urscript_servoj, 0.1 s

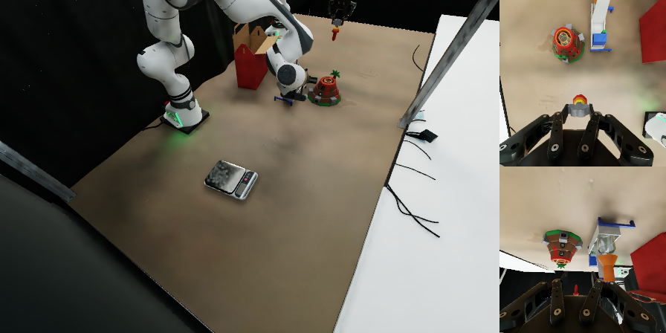R joints -7 23 33 -125 75 134 43, 475 -122 173, -10 85 -52, -99 -13 -2, 57. L joints -18 -3 -11 -121 0 119 61, 469 267 299, 0 0 -100, -100 -1 0, 49. Camera 811 -1087 771, -37 48 -80, 84 54 -6
servoj([-0.1152, 0.4029, 0.5758, -2.1754, 1.3091, 2.3419, 0.7582]) # right
rq_move(94) # right
servoj([-0.3157, -0.0577, -0.1949, -2.1166, -0.0062, 2.0722, 1.0603]) # left
rq_move(117) # left

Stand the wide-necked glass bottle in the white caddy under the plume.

servoj([0.0123, 0.4544, 0.5292, -2.0441, 1.0607, 2.4147, 0.9859]) # right
rq_move(231) # left
